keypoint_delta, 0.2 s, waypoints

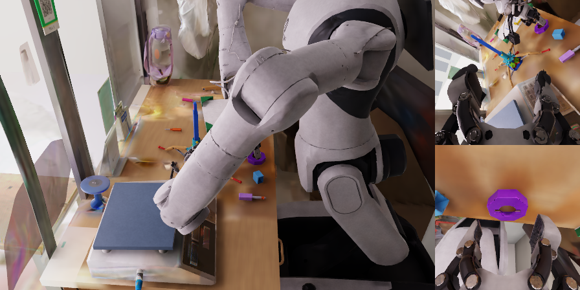R 138 782 1070, 26 96 3, -11 0 99, 80. L -23 602 784, 22 23 95, 65 69 -32, 80. Camera 825, 0 58 82, 100 0 0

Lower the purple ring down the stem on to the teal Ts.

R502510500499499496499499505 L500500500503503499497497502
